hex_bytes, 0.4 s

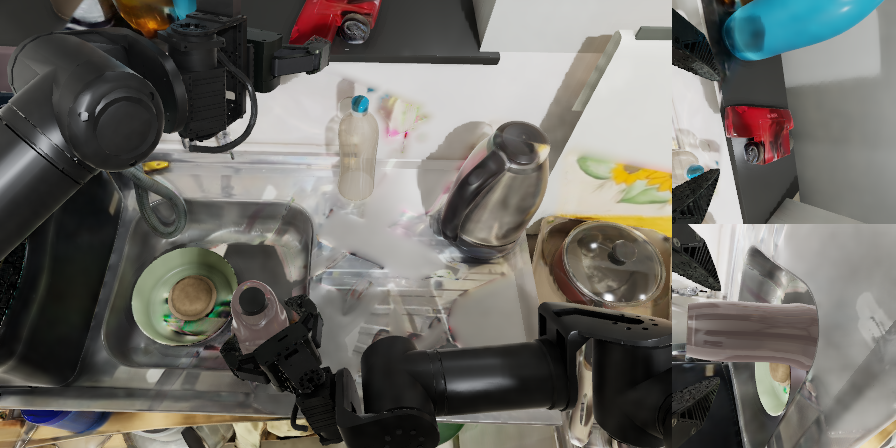R -133 747 253, -47 58 66, -81 0 -58, 94. L -70 423 534, 24 45 86, 96 0 -26, 95. Camera 820, 0 87 49, 100 0 0

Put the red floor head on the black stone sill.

76D801556800800800000800800800800800800000
